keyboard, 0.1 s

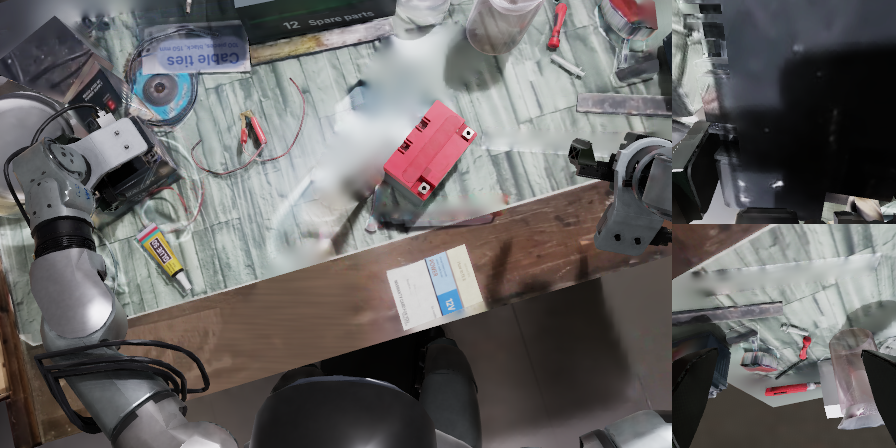R 276 691 168, 4 93 37, -98 -4 21, 81. L -361 814 180, -5 98 17, 54 17 -83, 76. Camera 864, -5 99 13, 100 5 0

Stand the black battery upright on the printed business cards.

L> d3 f1 s1 l1 x41
